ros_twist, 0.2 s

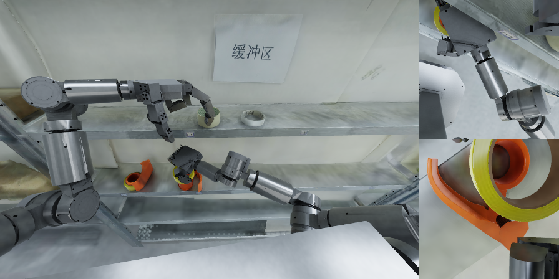R 503 45 123, 9 -9 -99, -97 -23 -7, 95, tips -58 -41 149, -93 -156 147, -61 -163 144, -6 -90 63. L 388 15 462, -38 -13 -91, 63 -76 -16, 103, tips -59 58 143, -83 173 130, -62 200 127, -11 105 32. Base. Head -8 40. Camera 53 -7 693, 76 -11 -64, -14 -99 1

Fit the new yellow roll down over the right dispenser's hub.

right_twist: {linear: {x: 0.010, y: 0.000, z: -0.059}, angular: {x: -0.10, y: 0.21, z: -0.01}}
right_gripper: {position: 0.090}
right_thumb: {thumb_x: 0.000, thumb_y: 0.000, thumb_z: 0.000}
right_index: {index_x: 0.000, index_y: 0.000, index_z: 0.000}
right_middle: {middle_x: 0.000, middle_y: 0.000, middle_z: 0.000}
right_ring: {ring_x: 0.000, ring_y: 0.000, ring_z: 0.000}
left_twist: {linear: {x: 0.000, y: 0.000, z: 0.000}, angular: {x: 0.00, y: 0.00, z: 0.00}}
left_gripper: {position: 0.105}
left_thumb: {thumb_x: 0.000, thumb_y: 0.000, thumb_z: 0.000}
left_index: {index_x: 0.000, index_y: 0.000, index_z: 0.000}
left_middle: {middle_x: 0.000, middle_y: 0.000, middle_z: 0.000}
left_ring: {ring_x: 0.000, ring_y: 0.000, ring_z: 0.000}
cmd_vel: {linear: {x: 0.000, y: 0.000}, angular: {z: 0.00}}
head: {pan: 0.00, tilt: 0.00}
